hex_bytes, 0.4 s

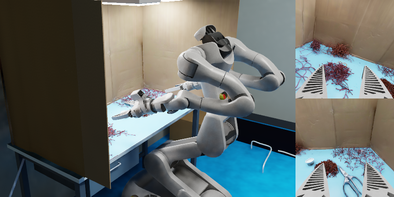R 157 658 1990, -76 38 53, 58 2 82, 119. L -149 649 1588, -76 35 55, 47 -31 83, 119. Camera 819, 0 34 94, 100 0 0

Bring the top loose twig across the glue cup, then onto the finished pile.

7D76568B69417BE75A1DA80080080080080080002F
